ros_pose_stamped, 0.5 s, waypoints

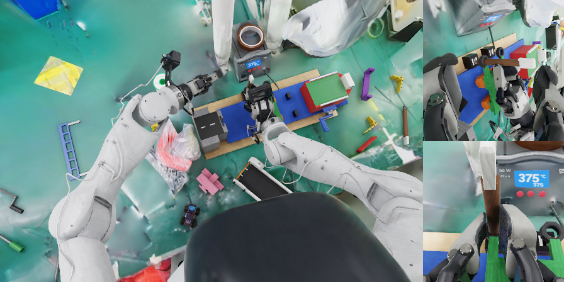R 543 -200 103, 96 13 -24, 12 -99 -2, 12. L 575 -73 184, 41 -79 -45, -14 -55 83, 70. Camera 193 25 1044, 21 -5 -98, -25 -97 0
right_pose: {position: {x: 0.5425, y: -0.2003, z: 0.1028}, orientation: {x: -0.786, y: -0.044, z: -0.615, w: 0.045}}
right_gripper: {position: 0.0124}
left_pose: {position: {x: 0.5754, y: -0.0731, z: 0.1844}, orientation: {x: 0.852, y: 0.041, z: 0.217, w: 0.475}}
left_gripper: {position: 0.0699}

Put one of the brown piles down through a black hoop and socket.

right_pose: {position: {x: 0.5429, y: -0.2010, z: 0.0981}, orientation: {x: -0.783, y: -0.043, z: -0.619, w: 0.045}}
right_gripper: {position: 0.0000}
left_pose: {position: {x: 0.5753, y: -0.0732, z: 0.1844}, orientation: {x: 0.852, y: 0.040, z: 0.217, w: 0.475}}
left_gripper: {position: 0.0702}
